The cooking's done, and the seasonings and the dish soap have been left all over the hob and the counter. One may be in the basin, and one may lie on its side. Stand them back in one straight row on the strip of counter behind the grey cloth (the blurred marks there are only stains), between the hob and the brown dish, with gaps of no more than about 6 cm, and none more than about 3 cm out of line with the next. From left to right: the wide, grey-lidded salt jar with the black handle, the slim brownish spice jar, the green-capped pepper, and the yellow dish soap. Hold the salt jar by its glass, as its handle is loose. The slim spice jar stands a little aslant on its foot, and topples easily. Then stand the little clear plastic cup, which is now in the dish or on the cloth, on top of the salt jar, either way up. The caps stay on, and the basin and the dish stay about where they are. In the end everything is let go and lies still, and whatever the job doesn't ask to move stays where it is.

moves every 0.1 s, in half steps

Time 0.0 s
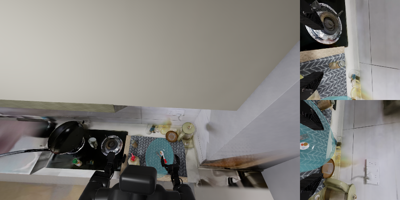C549 R551804357488527595599502512106e567752218 L442806360515558580598499482105e422756227

L511480485502504500492
L522462472502506500492
L537436453504512500477e455460463
L546418441506516500480e443446454
L559420422506520500473
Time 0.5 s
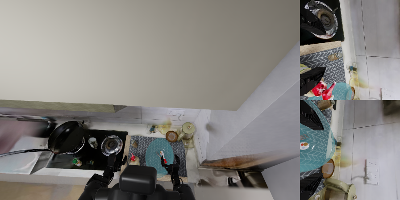C549 R551804357488527595599502512106e567752218 L450792349523555580596499473083e414747219

L570428409506522498481
L572466405506522498488
L570498405506522498494e445408458
L555516422500516498500e456434477
L538518441498512500500
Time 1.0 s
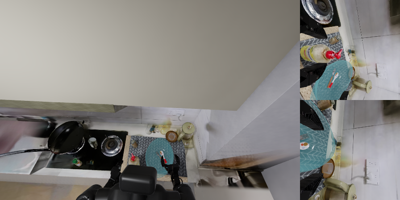C549 R551804357488527595599502512106e567752218 L465785330536550579591500458067e404729208

L520508473
L507506487
hold
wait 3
L507510514
L514518527
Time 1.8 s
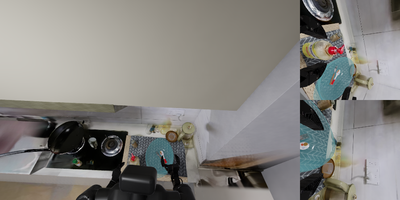C549 R551804357488527595599502512106e567752218 L467788329538551577590500456067e403730209

L523526544
L528530554
L526528556
L526526552
L523524544
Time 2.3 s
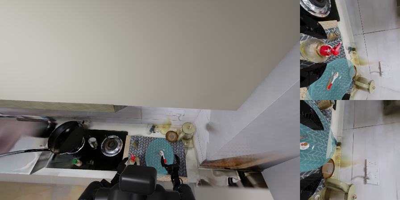C549 R551804357488527595599502512106e567752218 L473795340538551578590500456067e409745218

L521520541
L514514529
L509508519
L507506510500500500460
L504502504500500500460
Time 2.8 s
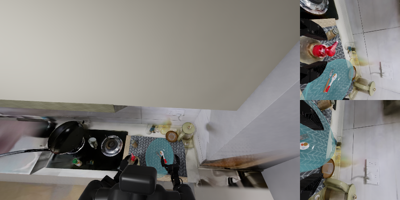C549 R551804357488527595599502512106e567752218 L476798346538550578590501456058e412751223

L502500502500500498460
L500500502500500498461
L500500500500500500464
L500500500500500500464
L500500500500500500464
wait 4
L500476500
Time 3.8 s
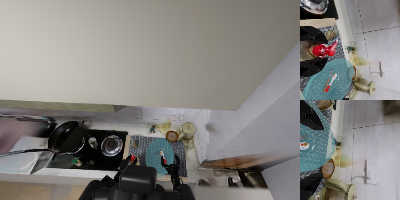C549 R551804357488527595599502512106e567752218 L476798345538551577590500456037e412751224

L500452500
L502412504
L503386508
L514372527506500498490
L521368543506502498490
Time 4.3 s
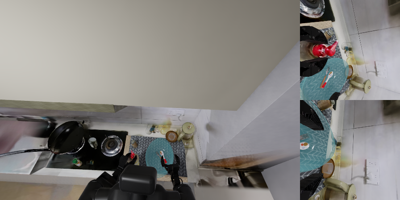C549 R551804357488527595599502512106e567752218 L476779346537554575590500456037e416755230

L545392577508506495490e559582648
L564422606510508495490e565572680
L566446618508508497490
L568452618508508497490
L570456613506510498490
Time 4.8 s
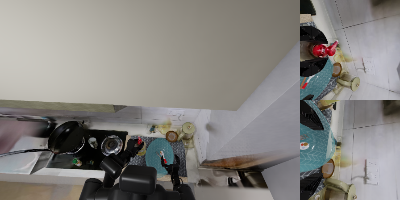C549 R551804357488527595599502512106e567752218 L491766371543551574586500450037e431768269

L570460611504510500490
L568460614504510500490
L570460611504510500490e519460627
L568462612504510500490e511450622
L564462614504510500490
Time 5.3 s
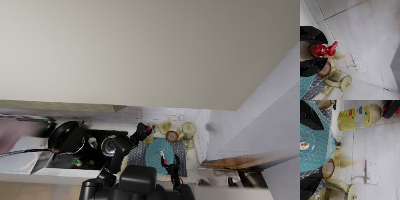C549 R551804357488527595599502512106e567752218 L509759398550551570581500442037e439759300

L564462614502508500490
L570462609502508498490
L566482612504508500490e504424590
L564504608504510500490e504422580
L542554585502506502490
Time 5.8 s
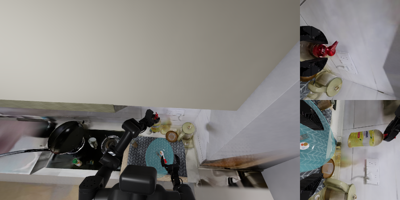C549 R551804357488527595599502512106e567752218 L526758425556550566576499436037e443744321

L526590562
L518620527500502502490
L507622510e496508494
L500616502e496506494
L494610500
